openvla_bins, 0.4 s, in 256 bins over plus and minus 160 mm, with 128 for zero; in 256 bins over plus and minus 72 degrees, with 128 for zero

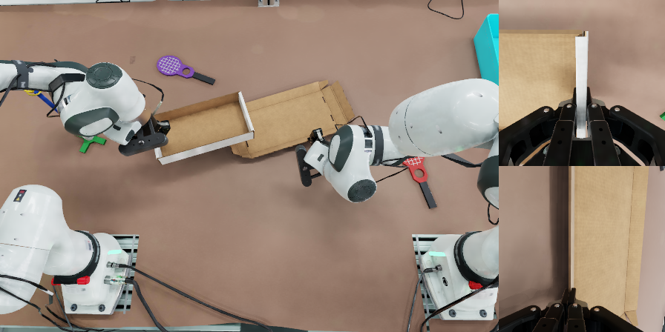R 205 -86 1090, -17 -40 90, -24 -87 -44, 3. L -287 -76 1023, 5 33 94, -95 29 -5, 9. Camera 1036, -4 -33 -94

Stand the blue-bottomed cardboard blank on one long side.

130 149 117 121 130 131 0 128 128 128 128 128 128 0
